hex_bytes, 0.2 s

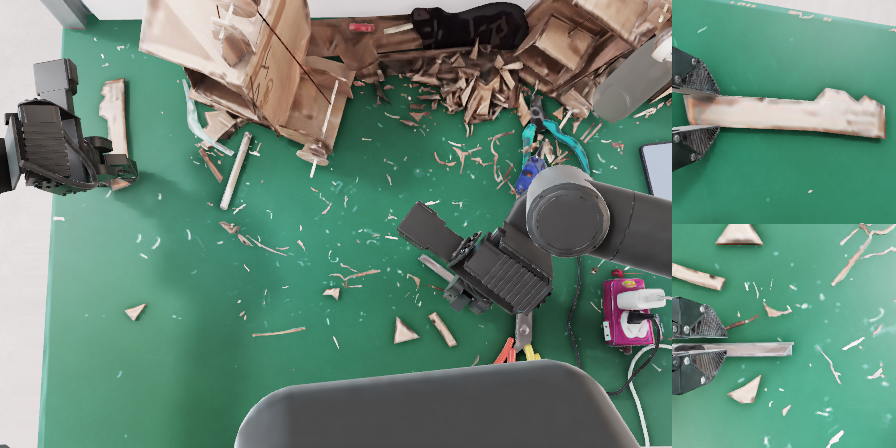R 191 854 80, 0 100 1, 61 -1 79, 12. L -347 855 252, -2 99 14, 98 0 19, 30. Camera 870, 0 98 20, 100 0 0

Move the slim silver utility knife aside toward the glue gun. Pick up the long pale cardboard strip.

8017FE761800800800FFF81B7FF760800800800FFF
